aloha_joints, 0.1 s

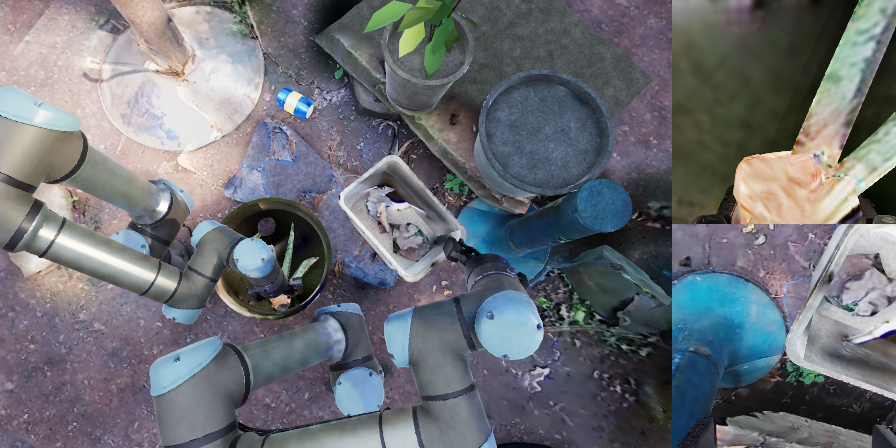R joints 45 -127 110 -94 -70 -42, 372 -386 412, 47 2 -88, -2 100 1, 88. L joints 2 -97 140 -144 -102 50, 92 -43 81, -18 -18 -97, 66 -75 2, 59. Camera 152 -204 1180, 17 12 -98, 49 -87 -2
[0.029, -1.692, 2.451, -2.512, -1.772, 0.876, 0.67, 0.784, -2.208, 1.923, -1.642, -1.228, -0.727, 1.00]

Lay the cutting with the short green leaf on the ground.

[0.031, -1.699, 2.447, -2.500, -1.771, 0.876, 0.22, 0.784, -2.208, 1.923, -1.642, -1.228, -0.727, 1.00]
